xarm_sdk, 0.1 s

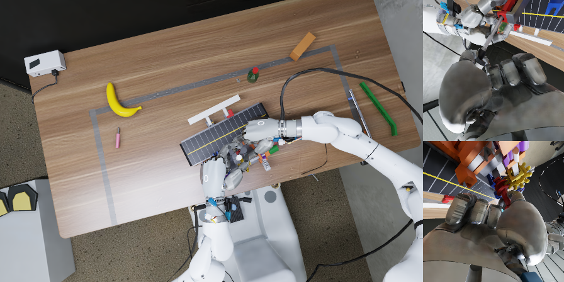R 435 -14 163, -40 52 -75, -82 -57 4, 14, tips -58 -152 227, -57 -173 227, -28 -145 132, -7 -147 129, 13 -153 122. L 437 -14 285, 32 -80 -50, 92 39 -3, 15, tips -64 155 215, -65 181 218, -33 152 123, -12 154 120, 8 159 113. Camera 404 98 1133, 10 -3 -99, -28 -96 0
right.set_servo_cartesian([434.7, -14.4, 163.3, 176.8, 41.0, -57.1])
right.set_gripper_position(127)
right.move_thumb(-58.2, -152.2, 227.4)
right.move_index(-56.7, -173.1, 226.7)
right.move_middle(-28.2, -145.3, 131.9)
right.move_ring(-7.1, -146.8, 129.0)
right.move_little(12.7, -152.8, 121.9)
left.set_servo_cartesian([436.6, -13.7, 285.3, -176.7, 59.9, 115.8])
left.set_gripper_position(132)
left.move_thumb(-63.6, 154.9, 215.2)
left.move_index(-65.5, 181.4, 217.9)
left.move_middle(-32.6, 151.7, 122.7)
left.move_ring(-11.7, 153.7, 120.4)
left.move_little(8.2, 159.4, 113.2)

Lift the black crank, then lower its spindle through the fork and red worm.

right.set_servo_cartesian([434.8, -14.5, 163.2, 176.8, 41.1, -57.2])
right.set_gripper_position(0)
right.move_thumb(-58.3, -152.0, 227.5)
right.move_index(-56.6, -172.9, 226.6)
left.set_servo_cartesian([436.5, -13.5, 272.8, -175.7, 59.1, 116.7])
left.set_gripper_position(2)
left.move_thumb(-63.7, 154.7, 215.2)
left.move_index(-65.6, 181.7, 218.0)
left.move_middle(-32.7, 151.8, 122.5)
